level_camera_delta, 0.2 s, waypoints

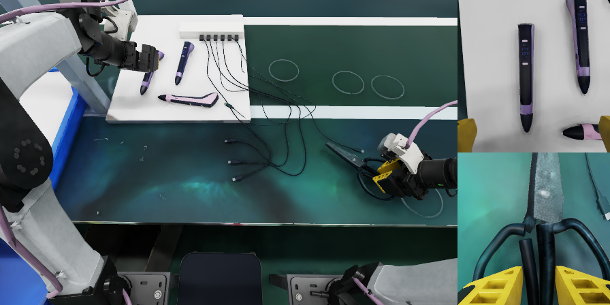R 363 507 193, -39 87 30, 64 2 77, 25. L -252 421 490, 11 78 61, 98 0 -18, 93. Camera 563, 0 89 45, 100 0 0

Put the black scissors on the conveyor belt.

R493499533501505500475 L500500500500500500501
